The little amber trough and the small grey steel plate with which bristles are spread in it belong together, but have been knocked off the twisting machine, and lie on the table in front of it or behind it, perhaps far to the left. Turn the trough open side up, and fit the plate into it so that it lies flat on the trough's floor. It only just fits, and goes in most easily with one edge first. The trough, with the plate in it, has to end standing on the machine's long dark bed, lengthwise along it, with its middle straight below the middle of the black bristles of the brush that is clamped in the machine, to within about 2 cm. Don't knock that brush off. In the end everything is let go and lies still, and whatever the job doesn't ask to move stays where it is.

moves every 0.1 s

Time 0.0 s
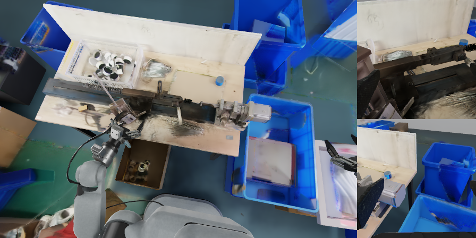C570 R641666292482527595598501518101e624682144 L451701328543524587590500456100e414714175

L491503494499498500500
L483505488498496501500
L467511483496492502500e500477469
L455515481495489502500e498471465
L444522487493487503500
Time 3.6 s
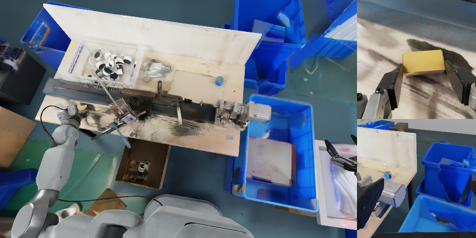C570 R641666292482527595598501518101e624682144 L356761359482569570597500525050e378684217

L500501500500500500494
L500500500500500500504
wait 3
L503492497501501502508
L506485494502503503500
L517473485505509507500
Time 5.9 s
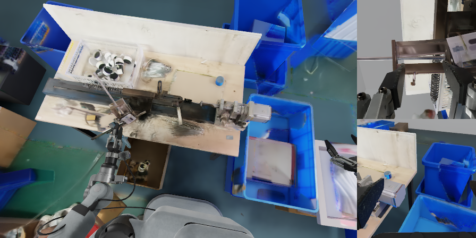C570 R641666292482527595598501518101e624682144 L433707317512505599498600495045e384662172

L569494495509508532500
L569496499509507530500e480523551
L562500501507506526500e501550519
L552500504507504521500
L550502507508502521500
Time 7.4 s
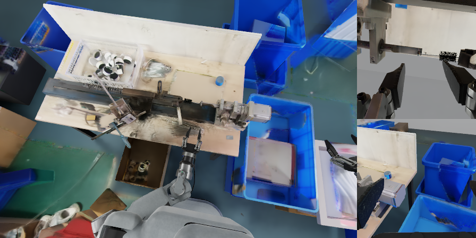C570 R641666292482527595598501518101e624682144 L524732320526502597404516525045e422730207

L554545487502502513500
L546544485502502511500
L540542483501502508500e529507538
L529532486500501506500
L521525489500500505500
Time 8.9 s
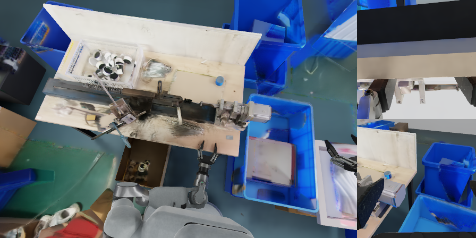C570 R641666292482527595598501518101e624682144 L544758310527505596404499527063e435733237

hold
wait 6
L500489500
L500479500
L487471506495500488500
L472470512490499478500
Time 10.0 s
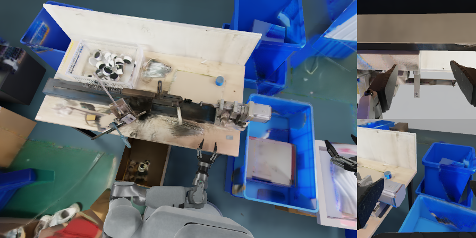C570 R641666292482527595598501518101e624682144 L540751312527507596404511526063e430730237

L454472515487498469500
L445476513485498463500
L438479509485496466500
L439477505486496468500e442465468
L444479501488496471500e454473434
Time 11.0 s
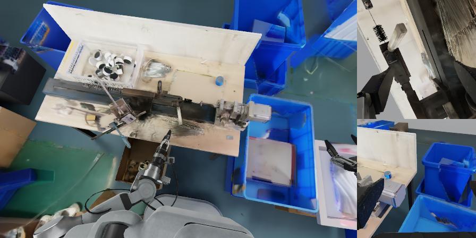C570 R641666292482527595598501518101e624682144 L482735316528526592470594483071e385694201

L443485498490493480500
L445485499491493482500e491451457
L443485500490492482500e505462442
L435485501489489480500
L433483504490488480500
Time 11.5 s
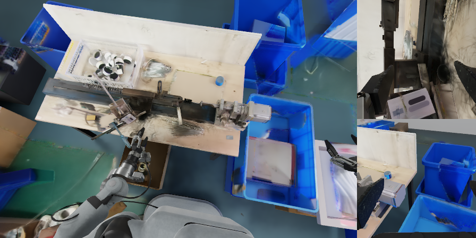C570 R641666292482527595598501518101e624682144 L454730316527536590512591460072e383673179

L431484505489487480500
L430486508489485480500
L430485511489484481500
L432488514489484481500
L432489517489483480500
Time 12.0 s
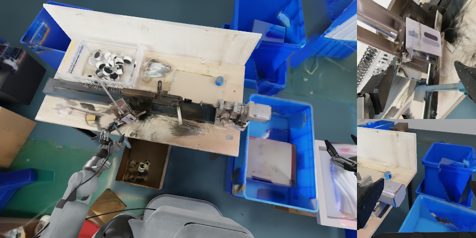C570 R641666292482527595598501518101e624682144 L421726319520549585558565450072e389672167

L432495520489481480500
L433499522489480481500
L437508523489479481500
L439514525490478481500
L444526525490478481500
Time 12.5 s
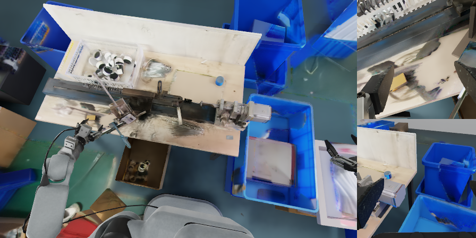C570 R641666292482527595598501518101e624682144 L390732330509562578591526469072e385680179

L448534524490478483500
L457538520491480485500e485499535
L465537518493483488500e485491532
L474533510494488492500
L482527506496491494500
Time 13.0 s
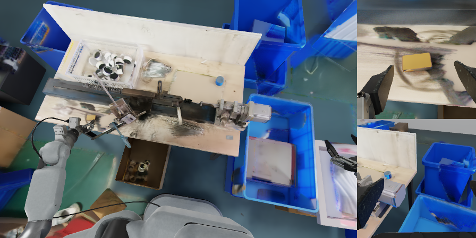C570 R641666292482527595598501518101e624682144 L372750338502571571600501496072e380681194

L491513504498495497500e494492511
L497503502e494489505
hold
hold
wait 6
L500508504
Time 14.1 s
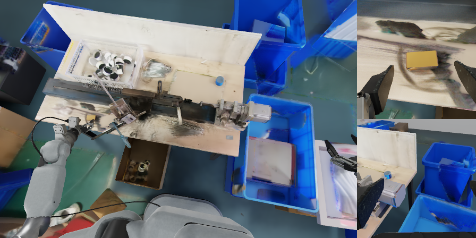C570 R641666292482527595598501518101e624682144 L371752339501571570600500499072e378679197

L500516508501500500500
L500520508
L500520507501500500500e493488515
L500516508e492485516
L500519503
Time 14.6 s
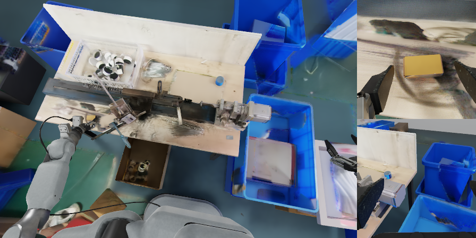C570 R641666292482527595598501518101e624682144 L371760343501569572600500499072e376676202

L499512501499500500472
L500504500499500500472
L501501500500500500480
L501500500500500500494
L502501500500500500494
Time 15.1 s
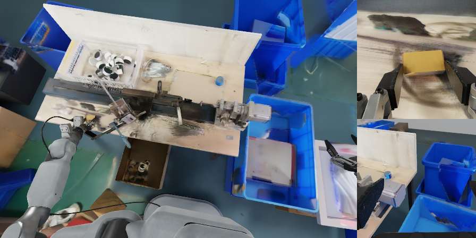C570 R641666292482527595598501518101e624682144 L370761344500570571600500499050e376676204

L502501500500500500494
L501501500500500500504
hold
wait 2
L502490499500502501500
L504479498501504501500
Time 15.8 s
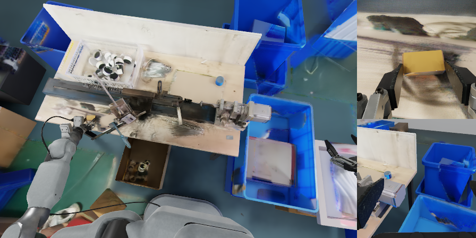C570 R641666292482527595598501518101e624682144 L371759343501570571600501497050e376675202

L512462496505511503500
L518453492508516506500
L527449486510520508500
L535449481511524510500e506488467
L542457475512525513500
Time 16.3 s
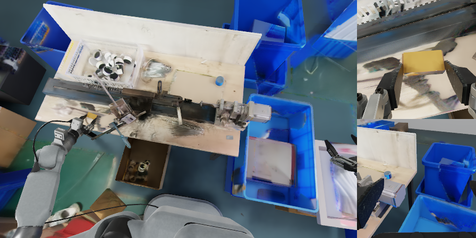C570 R641666292482527595598501518101e624682144 L384736337519559579592518464050e379671188

L546464471513525514500
L551475466513525515500
L551481464514525516500
L554489463515524517500
L553494464516523518500
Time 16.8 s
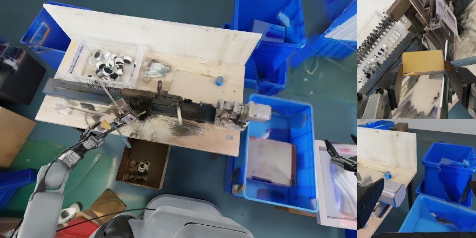C570 R641666292482527595598501518101e624682144 L410725320539546580556557440050e386669171

L555499468516522518500
L555502473518521518500e518513479
L557503479519520519500e519522483
L557503485520518519500
L556502491521517519500
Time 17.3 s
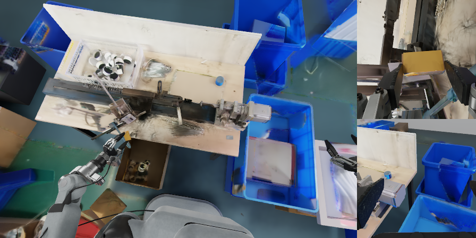C570 R641666292482527595598501518101e624682144 L437727308552537577506589454050e395677162

L553504495521515518500
L551503498522512518500
L550502500522511519500e508516501
L552500502523509521500e502511504
L555502500524509524500
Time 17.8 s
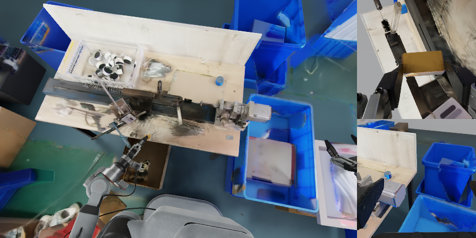C570 R641666292482527595598501518101e624682144 L461730308555526579460592497050e402689161

L558499502525507525500
L558497505525505527500
L558495506523504525500
L556495507521502524500
L553497508518500522500
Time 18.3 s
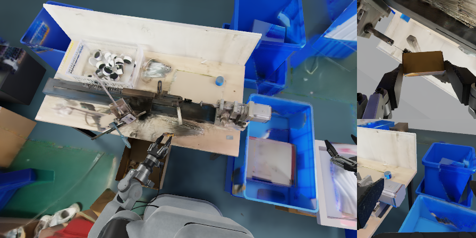C570 R641666292482527595598501518101e624682144 L488730311548518586421551534050e407702168

L553498508516499519500e514536526
L552503509513498516500e518538529
L553509508511498515500
L554515508509498514500
L554522507507498512500e507533563
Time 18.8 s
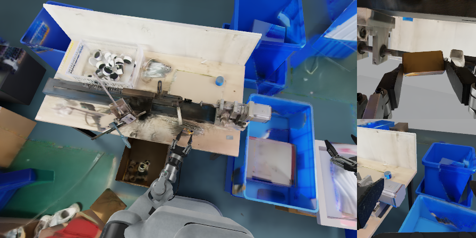C570 R641666292482527595598501518101e624682144 L513733316538511592408516536050e420721183

L555531502506498510500e486527596
L560535497506501511500
L555538490504502508500
L544536487503501505500e521513560
L531531487502501504500e518508541
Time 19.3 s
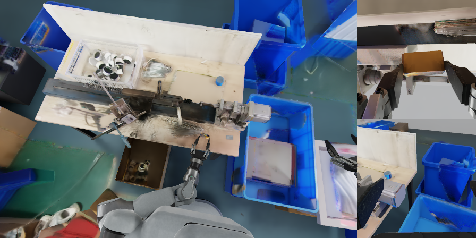C570 R641666292482527595598501518101e624682144 L536749313534508594406502534050e422731219

L523523488501501503500
L510512494
L502505498e502500508
L498501501e499499509
hold
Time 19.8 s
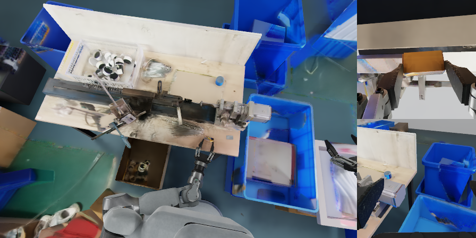C570 R641666292482527595598501518101e624682144 L541753310535508593406500535050e426732224

L498502501
L498502501
L498502501
hold
hold
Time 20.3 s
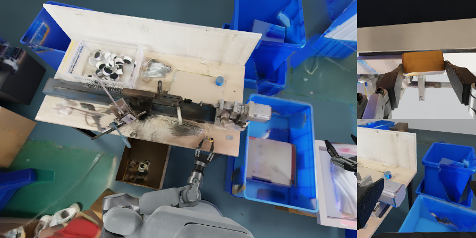C570 R641666292482527595598501518101e624682144 L541754311535508593406500535050e426732225

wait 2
L500503500501500500508
L500507500
L500510499e499497519
L501508497e499496525
L502506496
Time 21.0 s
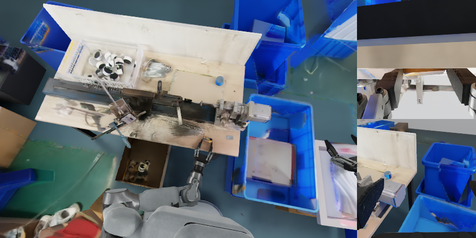C570 R641666292482527595598501518101e624682144 L540757311534508594406500534050e426731230

L501506493
L500504495499500500514e499497511
L500504496499500501514e499497512
L503499498501501500510
L502499499
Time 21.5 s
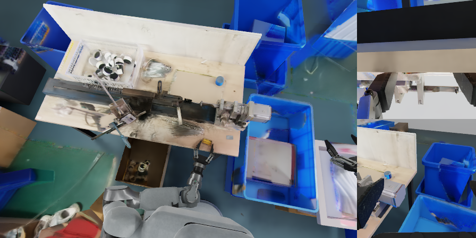C570 R641666292482527595598501518101e624682143 L540759309534508594406500534063e425730233

hold
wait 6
R493508502502501501500 L500490500
R486516504504502501500 L500480500
R471530506505502502500e481503482 L487471502498501500500e479486518
R463539509506502502500e479503480 L473467505496502501500e464476522
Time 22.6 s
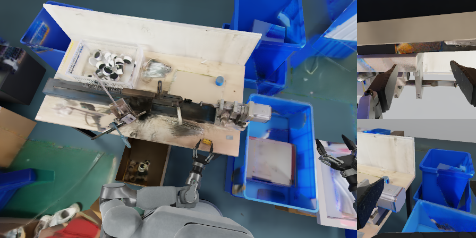C570 R635674294486519597599501514101e619684139 L536751310535511593406499535063e420726236

R454551510502502502500 L459465509496504501500
R452553511500503501500 L451467509495505501500
R449551512497502501460 L445468513495504502500
R449551512493502501460 L447465513495504501500
R450549513490501500460 L447465515495503502500
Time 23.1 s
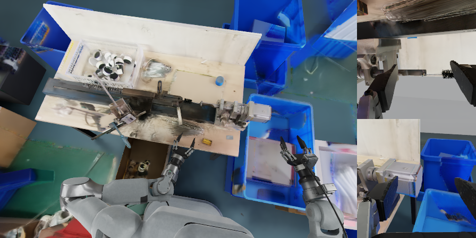C570 R614701301494525597600502506066e616686138 L511738315542523588410500543063e391699240

R449549514488501500479 L447466516495503502500
R451549514485502499491 L448465516496504502500
R449549513482501499500 L447465517496503503500
R451545511482501500500 L447465518496502504500
R455543510482501500500e542494575 L447465518496503504500
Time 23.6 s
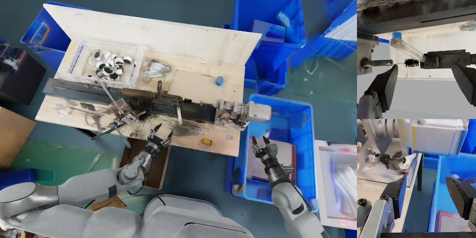C570 R592727307500553585600502499051e631688159 L484724322546536581413502549063e374656232

R458540510482501500500e528509576 L451468515496502504500
R464540509482501498500 L453469514497501505500
R464536510484501500500 L466476509498501504500
R465532510486501501500e488533557 L473481508499500503500e510458485
R475526507489501501500e498511548 L487491504e507475495
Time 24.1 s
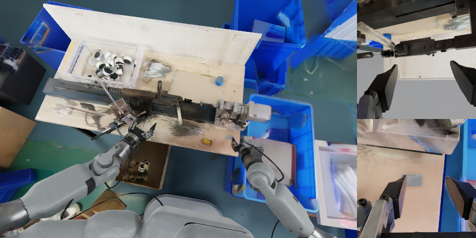C570 R575747310502577564600501495051e632703189 L466713327546543578414500550063e375627220

R483521506492501500500 L495497502
R491512503496501500500
R496504501e502498508
Re505494505
hold
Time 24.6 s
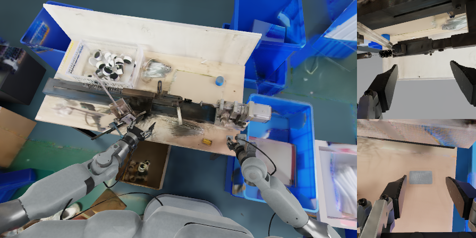C570 R572751311503580560600501494051e631705197 L465712327545543578414499550063e376625220

hold
hold
R499509503
R497517506
R497523505e503496510
R497524504e506492512
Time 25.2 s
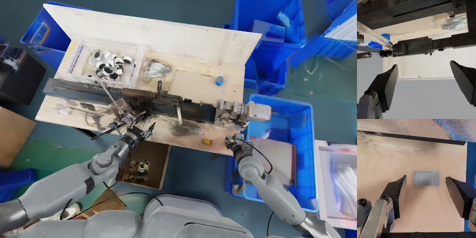C570 R570758313502580560600502494051e631704199 L465712327545543578414499550063e376625220

R501516505
R501510503
R501506502e507489510
R500506501e509485512
R502505500
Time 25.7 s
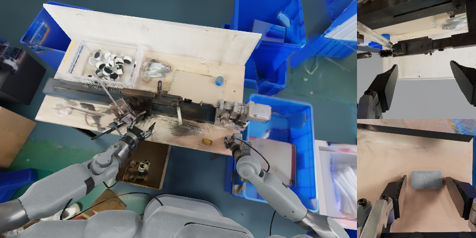C570 R571762314503580560600501494051e634700203 L465712327545543578414499550063e376625220

R500507498
R501507497499500499495
R501507496498500499495e506489508
R500507496498500500490e507489508
R500507496498500500490
